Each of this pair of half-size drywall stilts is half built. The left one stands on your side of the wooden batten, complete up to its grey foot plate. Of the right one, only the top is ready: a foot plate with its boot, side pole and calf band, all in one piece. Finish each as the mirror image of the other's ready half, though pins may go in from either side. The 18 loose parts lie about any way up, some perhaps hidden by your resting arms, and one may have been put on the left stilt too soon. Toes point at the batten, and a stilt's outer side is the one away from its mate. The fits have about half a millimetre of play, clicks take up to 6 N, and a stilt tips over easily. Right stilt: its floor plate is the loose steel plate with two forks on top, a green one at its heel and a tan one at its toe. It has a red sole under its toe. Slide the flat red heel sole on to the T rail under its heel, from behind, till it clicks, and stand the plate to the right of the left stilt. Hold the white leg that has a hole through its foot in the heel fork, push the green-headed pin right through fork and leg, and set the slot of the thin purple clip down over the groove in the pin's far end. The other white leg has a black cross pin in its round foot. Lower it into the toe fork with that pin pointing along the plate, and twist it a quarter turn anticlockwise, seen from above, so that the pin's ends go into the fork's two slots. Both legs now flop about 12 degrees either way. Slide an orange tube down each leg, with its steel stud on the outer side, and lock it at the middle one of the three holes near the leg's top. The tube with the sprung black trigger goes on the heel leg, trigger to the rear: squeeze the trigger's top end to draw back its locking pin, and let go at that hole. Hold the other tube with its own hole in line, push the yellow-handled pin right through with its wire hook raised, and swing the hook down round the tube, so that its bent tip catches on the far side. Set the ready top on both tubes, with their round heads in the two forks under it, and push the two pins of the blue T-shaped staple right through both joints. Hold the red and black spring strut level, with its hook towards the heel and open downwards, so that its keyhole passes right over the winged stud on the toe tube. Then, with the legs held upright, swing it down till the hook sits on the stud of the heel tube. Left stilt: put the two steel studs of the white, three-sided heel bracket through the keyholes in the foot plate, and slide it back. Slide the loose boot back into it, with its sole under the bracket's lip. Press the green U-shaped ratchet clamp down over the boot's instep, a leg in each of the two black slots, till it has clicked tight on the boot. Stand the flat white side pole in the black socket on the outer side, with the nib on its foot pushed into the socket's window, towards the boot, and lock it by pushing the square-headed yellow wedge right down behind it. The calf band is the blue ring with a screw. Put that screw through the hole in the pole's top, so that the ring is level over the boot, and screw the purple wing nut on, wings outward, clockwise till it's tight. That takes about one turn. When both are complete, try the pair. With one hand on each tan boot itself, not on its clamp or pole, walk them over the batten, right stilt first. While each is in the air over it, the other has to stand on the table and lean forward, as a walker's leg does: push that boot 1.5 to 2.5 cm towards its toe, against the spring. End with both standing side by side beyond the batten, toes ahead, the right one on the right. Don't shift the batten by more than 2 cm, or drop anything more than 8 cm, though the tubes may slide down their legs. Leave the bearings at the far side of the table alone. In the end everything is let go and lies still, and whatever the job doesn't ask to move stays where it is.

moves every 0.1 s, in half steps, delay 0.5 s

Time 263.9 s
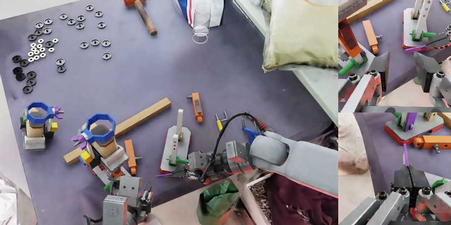C557 R498743352414551499490485598003e628665304 L483722337517562576599492485034e400662226

R493466513522480477498 L504524466525522492500
R494470509522480477498 L504528483525520492500
R494476509520480476498 L503540513527520492500
R490476506520478476498 L502552533527520492500
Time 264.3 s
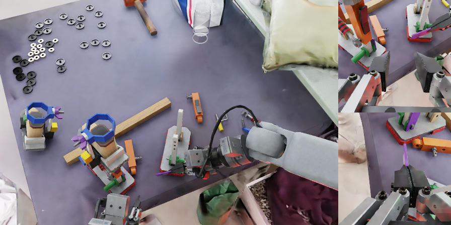C557 R499741353421561497480478596003e627662307 L477721328520557579598493480034e395657214

R490480506519482480498 L497556551522518495500
R493484504517484484498e477500519 L494556556519514499500
R495490503515486483498e475502516 L494552563519512499500
R491490502508492492498 L493536535509506498500
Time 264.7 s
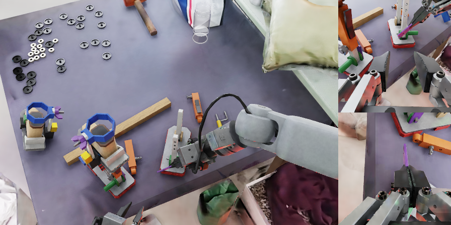C557 R500737356434575497462470588003e624658312 L480723323538538584592492462034e395656204

R491490502508492492498 L489536536508506500500e526538521
R500498502510488486498 L500534548515512498500e538552530
R493492504512488486498 L498542555515510498500
R495494503509492490498 L488538538509506498500
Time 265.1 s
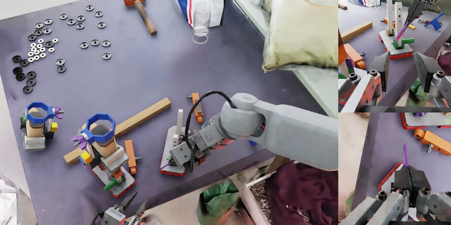C557 R500734357447584500447466578003e619656317 L483731333551521584586496449034e399665211

R495496503512488486498 L487524517
R496498507520482478498 L491510504e512518486
R492498508522478477498 Le509518480
R493500504520478476498
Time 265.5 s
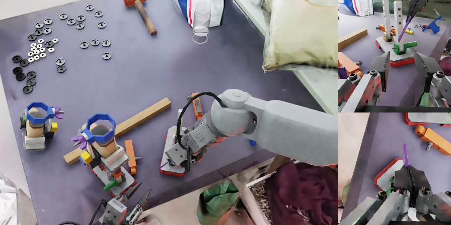C557 R499733358454589503439466572003e615655321 L484737343558512581582499442034e405673218

R496504507519480474498
R494506507521480474498
R496510509521480474498 L503502497
R498512508521480474498 Le508514484
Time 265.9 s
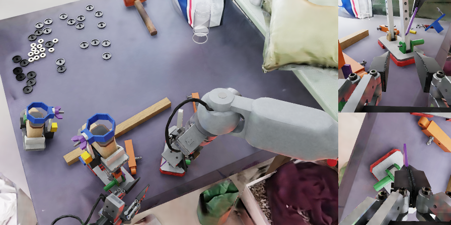C557 R499732361465593509428467561003e610654325 L482741346559509580581500441034e409678221

R496510509521478474498 Le511516482
R496512509519478474498e446466527
R496512509519480476498e444460527
R500510515520482476498
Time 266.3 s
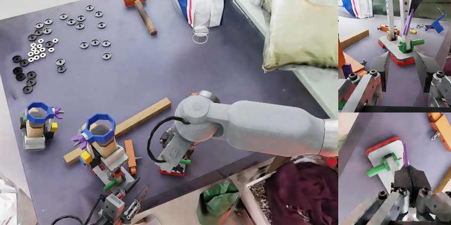C557 R499733363481596520415474545003e600651330 L482741346559509580581500441034e410679220

R502508507515488483498
R499508504513488483498 Le509512488
R499508510518484480498e445466515 Le510514484
R495508505512486485498e453460515
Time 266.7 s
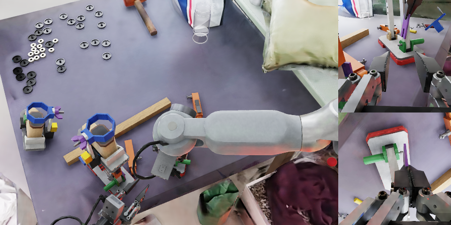C557 R499735365495595532406485529003e590647335 L482741346559510580581500441034e411681218

R501502504506494493498
hold
hold
hold
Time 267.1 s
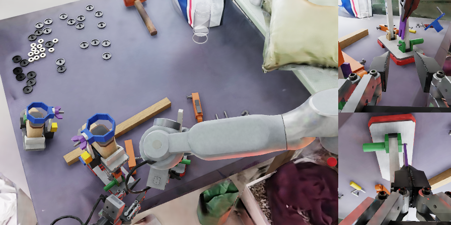C557 R499737367504590543402496519003e582644337 L482741346559510580580500441034e411682217

R498506500
R500510500498502500498
R502512499
R502514499e491480504
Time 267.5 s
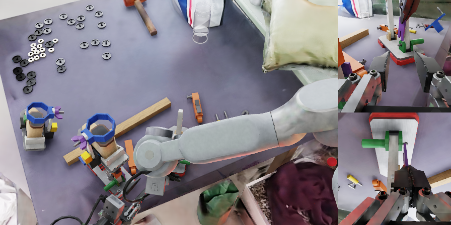C557 R499737368507588546401500515003e577639339 L482741346559510580581500441034e412682216

R502514499e490476506
R505508503
R504506501
R502504499
hold
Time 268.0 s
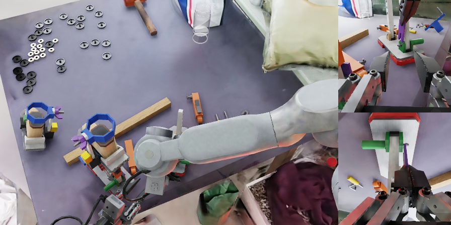C557 R499739367507589545401500516003e577639339 L482741346559510580581500441034e412682216

hold
hold
R502508500
R502514500
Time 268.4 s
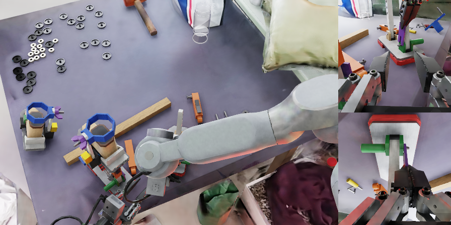C557 R499740368507589546401500515003e575637339 L482741346559510580581500441034e412682216

R502512500
R502512500
R500514502e491488502
R500510500e491484504
R501506502
R501510502
R501510502
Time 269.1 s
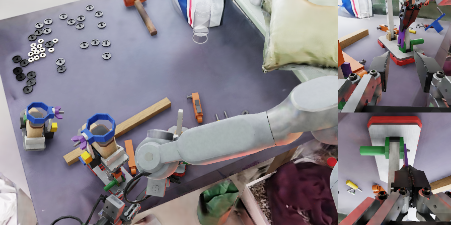C557 R499742368507589546401500515003e575638339 L482741346559510580581500441034e412682216

R500512500
R500514498e494494500
R500500500
R500500500
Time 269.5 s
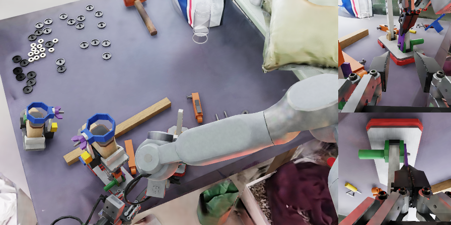C557 R499744368507589546401500515003e573636339 L482741346559510580581500441034e412682216

hold
hold
hold
R500502500500500500514
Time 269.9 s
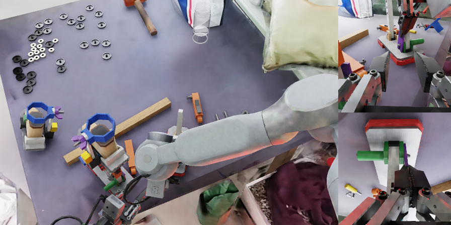C557 R499745368508589546401500516003e573636339 L482741346559510580581500441034e412682216

R500502500500500500507
R498502500500500500505
R496500499
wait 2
R495474486
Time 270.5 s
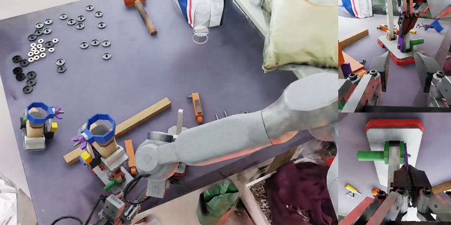C557 R500745369508589546401500516007e572636340 L482741346559510580581500441034e412682216

R494450474
R494426474498496501535
R500414477494492500535
R507400481492490500525
R508392484490488499508e535412501
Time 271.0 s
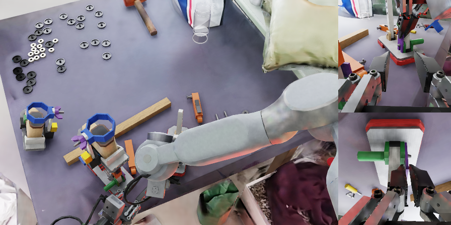C557 R500745368508589546401501516009e572635340 L482741346559510580581500441034e412682216

R499396489485482500500e532408498
R492402500483478502500
R475448510479478503500
R451482521476478506500e490478499
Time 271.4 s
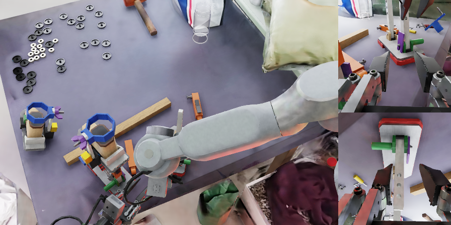C557 R501732363508590543401503513039e576627340 L482741346559510580581500441034e412682216

R446506526475482510500e477490500
R448506532475484510500
R461528540479488509500
R469544548485492511500
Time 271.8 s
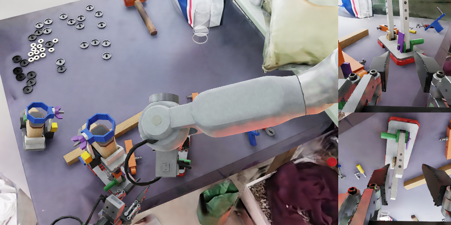C557 R502715360505594533400504502043e582614340 L482741346559510580581500441034e412682216

R480552545485494509500
R479552542488496507500
R475556541490496506500
R478556538490496506500
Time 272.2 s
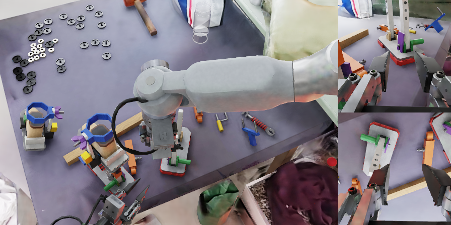C557 R491715363494599512401496484043e579613340 L482741346559510580581500441034e412682216

R472556530493498504500
R465554522497500503500
R460550512497498503500
R477532509
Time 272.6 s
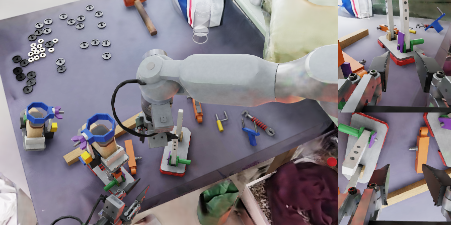C557 R486726371488599502403489479043e574620341 L482741346559510580581500441034e412682216

R482524506
R477522500
R472522495
R480518497
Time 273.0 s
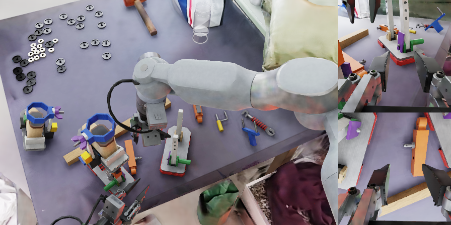C557 R479737376486599497404485477043e565628340 L482741346559510580581500441034e412682216

R485514500
R488512499
R488510499
R490510499
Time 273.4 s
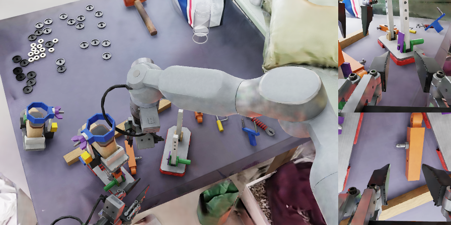C557 R475743376485599496404485477043e558633339 L482741346559510580581500441034e412682216

R490510499
R490510498
R494504499
hold
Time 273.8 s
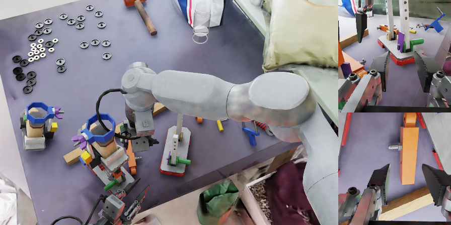C557 R472746376485599496404485478043e554635338 L482741346559510580581500441034e412682216

hold
hold
R498516501
R496528501
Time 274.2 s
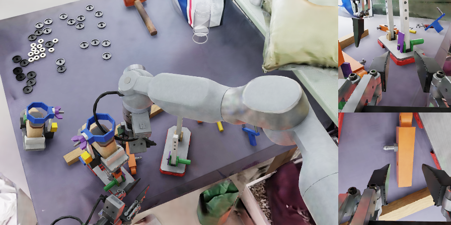C557 R470748375485599496404485478043e552636337 L482741346559510580581500441034e412682216

R499534498502500500500
R498526500
R498520500
R496516499
R498516500
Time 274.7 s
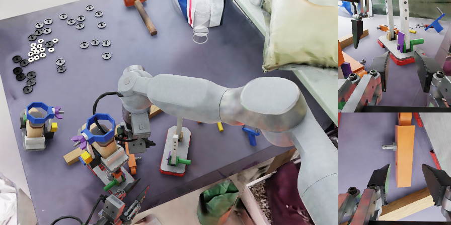C557 R469749376485599496404484477043e551637337 L482741346559510580581500441034e412682216

R498516500
R498516500
R498514500
R500508500500500500467
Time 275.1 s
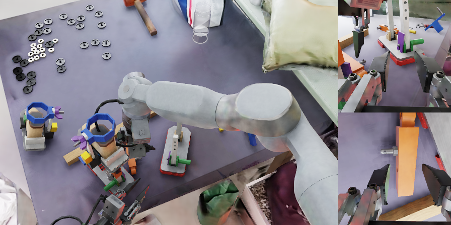C557 R469754376484599497404484477043e549640336 L482741346559510580581500441034e412682216

R500502498500500500467
R500500500500500500476
R500500500500500500485
R500500500500500500485
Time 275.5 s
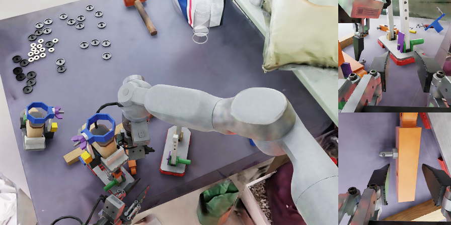C557 R468757376484599497404484477043e548642335 L482741346559510580581500441034e412682216

R500500500500500500485
hold
hold
hold
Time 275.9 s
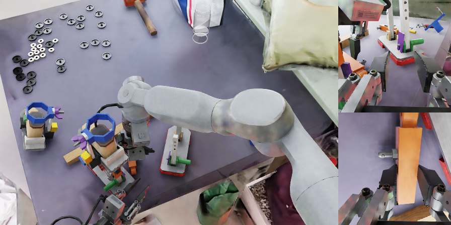C557 R468758375484599497404484477026e548642335 L482741346559510580581500441034e412682216

hold
R500470500
R500440500
R495450503
R492478500
R497498495
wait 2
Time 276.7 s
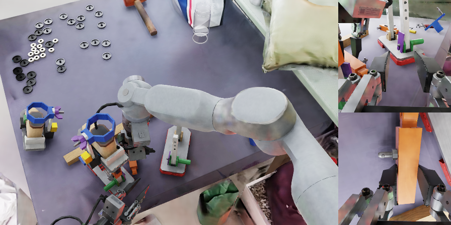C557 R469755375485599497404485477026e548641335 L482741346559510580581500441034e412682216

R520478503
R542456506
R550442513
R528460503
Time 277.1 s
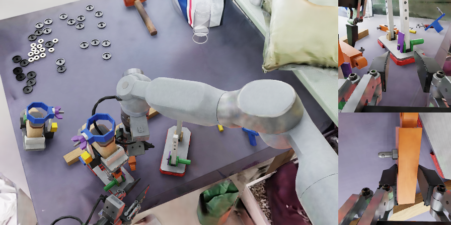C557 R468751375485599497404485477026e551637337 L482741346559510580581500441034e412682216

R523462483492504506490 Le509510490
R529452466485510509490 Le509512488
R538444472485512509490
R523450456481514512490
R515456440476516513490
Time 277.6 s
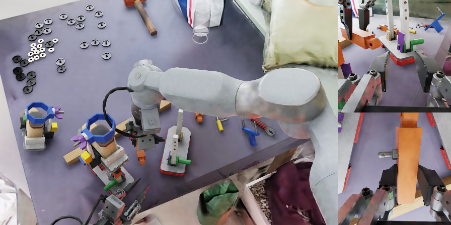C557 R477743377485599498404485478026e560633339 L482741346559510580581500441034e412683216

R511470455483512510490
R507470454483512510490
R505466441476516513490 Le509510490
R507474456483512510490 Le509512488
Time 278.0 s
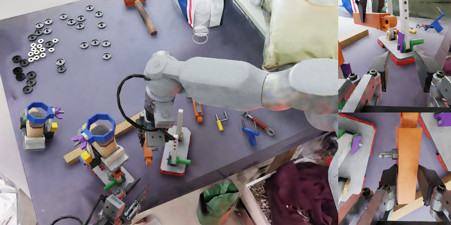C557 R483735371479597489403478487026e572628341 L482741346559509580581500441034e413684215

R507478454481512510490e548516490
R506470437474518514490e560522484
R506480460483512510490
R503482466483512510490
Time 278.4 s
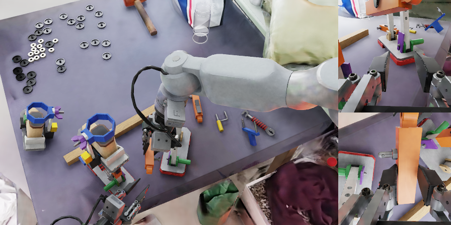C557 R485728360470592477405469502026e583628340 L483741346559510580580500441034e413684214

R497476454474518514490
R505480456469522515490
R502484459471522515490 Le509508490
R499488471476518513490 L486482480e494496467
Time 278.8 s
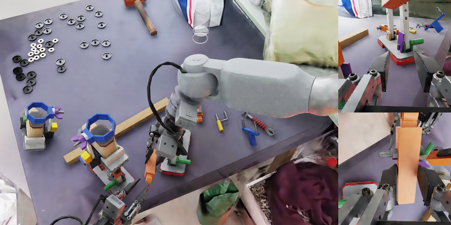C557 R487723351460586468408464517026e594630338 L482741346559510580581500441034e415685213

R500492477479514509490 L471464462
R494490482481514512490e525526484 L461456451
R498494491488510507490e520522486 L481468470
R498496491488510507490 L493462471506504501500
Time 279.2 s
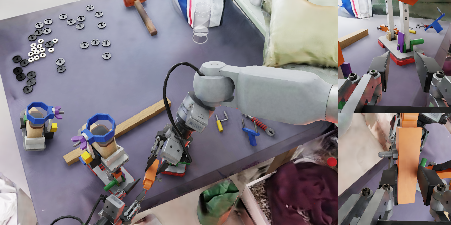C557 R487719342447574459416460536026e602632335 L483741346559510580580500441034e414685212

R492492490483512510490 L492448465510506502500
R497496489481514510490 L482440458512508503500e483472454
R499500496488510505490 L492462473506506500500e496488468
R497498495488510507490 L503458480510508502500
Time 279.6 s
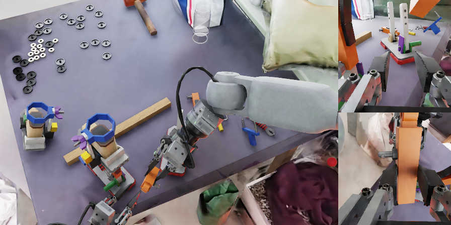C557 R487717338438564455423461550026e607636332 L477735339559510580581500441034e411681204

R492494492483512510490 L510444476516512504500
R498498491483512508490 L506438477519512505500
R499498498488510505490 L503458486514508503500
R499496498490508506490e512522486 L505468489510508502500e505504487
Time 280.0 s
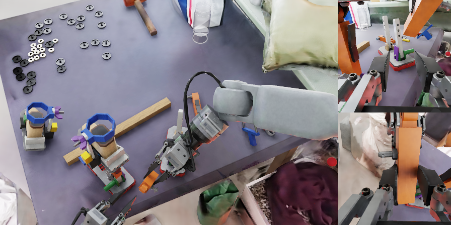C557 R486717335431555454430463561026e610639330 L475726333562506578578505437034e407676198

R497496495490508506490e512524486 L507468489510508502500e507508487
R497498495491508504490 L504470493510506501500
R497496497493506504490 L506476491508506502500
R496496499495504505490 L503482495506504501500
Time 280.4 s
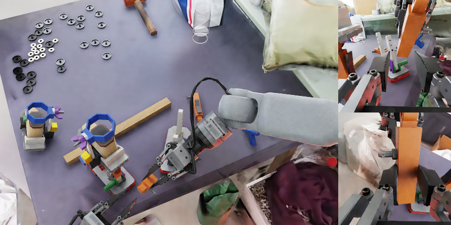C557 R485716334424547454437466570026e612642328 L477717328568501574573513433034e406674195

R498498500495504503490 L501482496506504501500e508508492
R498498501495504503490 L501482496506504501500e511512490
R500498500495504503490 L501484496
R500498500497504503490 L503486495504504501500
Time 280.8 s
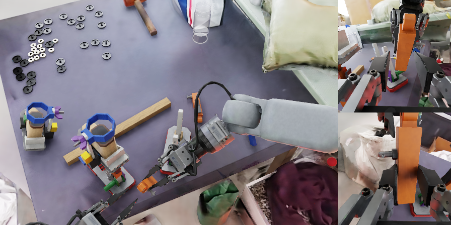C557 R484716333421541455441469575026e614645326 L478711326572497570569518430034e406674194

L501490496
R498496500e504512493 L498494500
R498496501e504512493 L496498501e508508494
Le508508494
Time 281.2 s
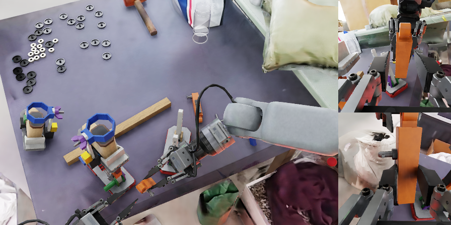C557 R484715332419538455444471577026e614646325 L479707325574495567567522429034e407675193

hold
hold
hold
L508500508
